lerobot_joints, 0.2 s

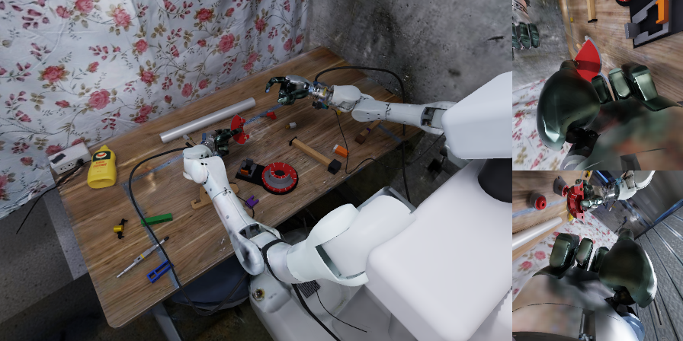R joints -31 -46 -45 -76 46 33 23, 582 -65 285, -10 96 25, -99 -9 -5, 48, tips 39 -128 245, 40 -188 246, 37 -138 147, 59 -137 142, 72 -143 123. L joints 35 16 7 -85 6 39 -49, 623 66 157, -14 -97 -20, 70 4 -71, 33, tips -33 151 231, -33 198 230, -9 153 138, 12 156 132, 27 165 118. Camera -57 482 1002, 47 -35 -81, -59 -80 0
{"right_j1.pos": -31.4, "right_j2.pos": -45.5, "right_j3.pos": -44.5, "right_j4.pos": -76.3, "right_j5.pos": 45.9, "right_j6.pos": 32.8, "right_j7.pos": 22.8, "right_grip.pos": 50, "right_thumb_x.pos": 39.1, "right_thumb_y.pos": -128.3, "right_thumb_z.pos": 245.3, "right_index_x.pos": 40.5, "right_index_y.pos": -188.3, "right_index_z.pos": 246.2, "right_middle_x.pos": 36.8, "right_middle_y.pos": -137.6, "right_middle_z.pos": 146.5, "right_ring_x.pos": 59.1, "right_ring_y.pos": -137.0, "right_ring_z.pos": 141.9, "right_little_x.pos": 72.5, "right_little_y.pos": -143.1, "right_little_z.pos": 123.0, "left_j1.pos": 34.9, "left_j2.pos": 15.9, "left_j3.pos": 7.4, "left_j4.pos": -84.5, "left_j5.pos": 6.3, "left_j6.pos": 39.5, "left_j7.pos": -49.0, "left_grip.pos": 35, "left_thumb_x.pos": -33.0, "left_thumb_y.pos": 150.8, "left_thumb_z.pos": 230.9, "left_index_x.pos": -33.2, "left_index_y.pos": 197.7, "left_index_z.pos": 230.4, "left_middle_x.pos": -9.2, "left_middle_y.pos": 153.0, "left_middle_z.pos": 137.5, "left_ring_x.pos": 12.3, "left_ring_y.pos": 155.6, "left_ring_z.pos": 131.6, "left_little_x.pos": 26.6, "left_little_y.pos": 165.2, "left_little_z.pos": 118.3}

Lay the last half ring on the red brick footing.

{"right_j1.pos": -34.2, "right_j2.pos": -46.5, "right_j3.pos": -43.1, "right_j4.pos": -83.3, "right_j5.pos": 49.8, "right_j6.pos": 28.0, "right_j7.pos": 17.1, "right_grip.pos": 53, "right_thumb_x.pos": 39.3, "right_thumb_y.pos": -128.9, "right_thumb_z.pos": 245.2, "right_index_x.pos": 40.6, "right_index_y.pos": -187.5, "right_index_z.pos": 246.1, "right_middle_x.pos": 36.8, "right_middle_y.pos": -137.6, "right_middle_z.pos": 146.5, "right_ring_x.pos": 59.1, "right_ring_y.pos": -137.0, "right_ring_z.pos": 141.9, "right_little_x.pos": 72.5, "right_little_y.pos": -143.1, "right_little_z.pos": 123.0, "left_j1.pos": 40.6, "left_j2.pos": 9.3, "left_j3.pos": 2.3, "left_j4.pos": -88.3, "left_j5.pos": -0.3, "left_j6.pos": 35.7, "left_j7.pos": -48.1, "left_grip.pos": 0, "left_thumb_x.pos": -33.0, "left_thumb_y.pos": 150.8, "left_thumb_z.pos": 231.0, "left_index_x.pos": -33.1, "left_index_y.pos": 197.6, "left_index_z.pos": 230.4, "left_middle_x.pos": -9.2, "left_middle_y.pos": 153.0, "left_middle_z.pos": 137.5, "left_ring_x.pos": 12.3, "left_ring_y.pos": 155.7, "left_ring_z.pos": 131.5, "left_little_x.pos": 26.6, "left_little_y.pos": 165.2, "left_little_z.pos": 118.3}
